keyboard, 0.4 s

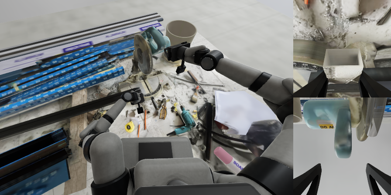R 144 412 529, -39 42 82, -90 1 -43, 64. L -56 820 421, -12 95 30, -95 -1 -31, 41. Camera 946, 3 88 48, 100 -3 0

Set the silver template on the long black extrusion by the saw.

L> d4 r17 w39 q2 x41
